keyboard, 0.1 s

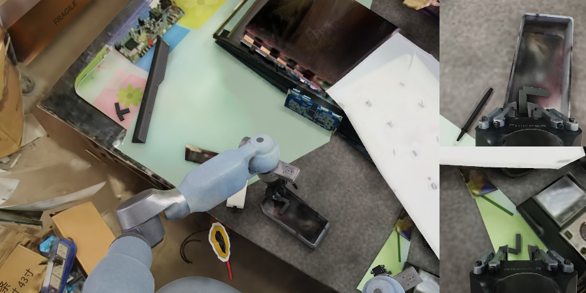R 486 1326 87, 37 91 22, 49 1 -87, 33. L 196 1356 329, 29 94 -17, -50 0 -86, 20. Camera 1669, 0 94 35, 100 0 0

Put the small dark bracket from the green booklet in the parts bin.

R> d6 f9 w2 x1
